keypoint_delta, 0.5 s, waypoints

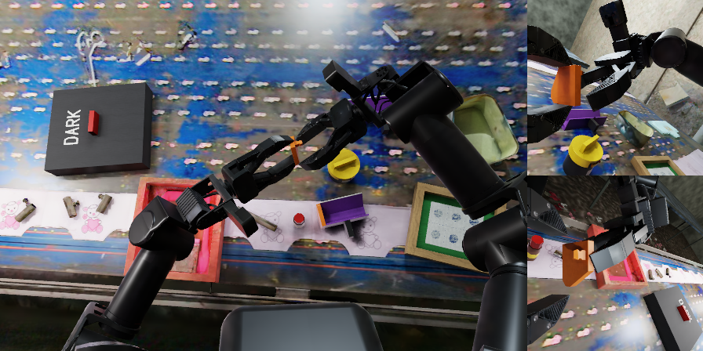R 17 828 298, -75 56 -35, -6 47 88, 81. L -5 806 303, 81 12 57, 19 87 -45, 54. Camera 1015, -8 95 29, 100 8 0

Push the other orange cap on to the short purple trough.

R505494504501498496500502504 L494505497493464518508535481
